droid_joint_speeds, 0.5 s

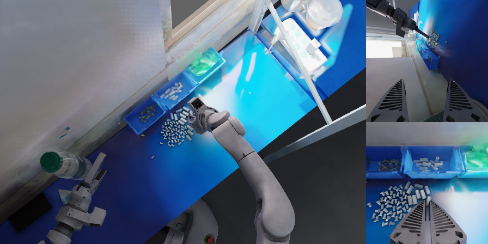R joints 29 -25 -92 -78 67 -57 17, 591 33 21, 18 36 -91, 89 -46 0, 10. L joints 150 78 -2 -165 43 71 35, 281 255 150, 93 0 -37, -37 2 -93, 119. Camera 271 -54 1393, 20 8 -98, 38 -93 0

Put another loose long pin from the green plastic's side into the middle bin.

[0.19, 0.15, 0.14, 0.28, 0.03, 0.02, 0.16, 1.00, 0.00, 0.00, 0.00, 0.00, 0.00, 0.00, 0.00, 0.01]
